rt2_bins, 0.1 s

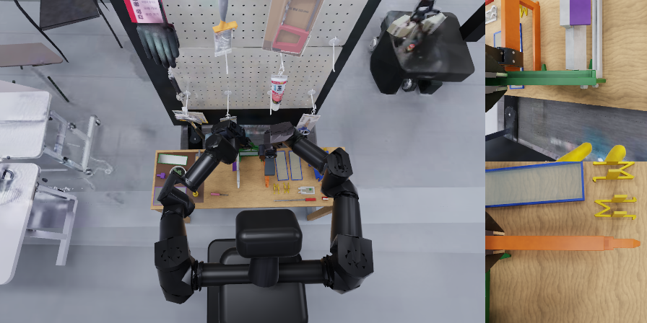R 485 -78 136, 1 -1 -100, -1 100 -1, 12. L 524 10 225, 1 -50 -87, 100 1 1, 8. Camera 63 48 1354, 32 -1 -95, -3 -100 0

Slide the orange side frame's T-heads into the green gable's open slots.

0 128 129 128 128 128 128 255 128 128 128 128 128 128 255
